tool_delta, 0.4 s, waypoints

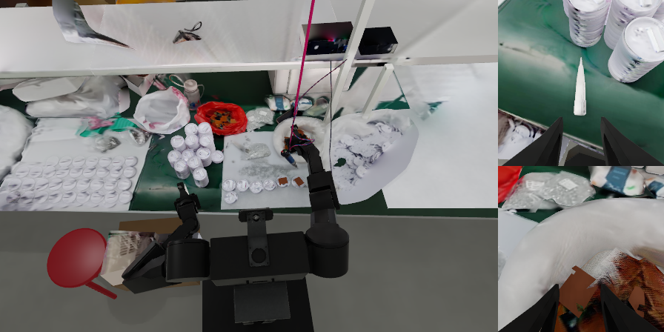R 198 1301 877, -35 58 73, 90 0 44, 40. L -295 1259 525, -22 74 64, 94 -1 34, 37. Camera 1351, -1 88 48, 100 1 0

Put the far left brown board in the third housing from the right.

R486499519500496500478 L501500500500500500501
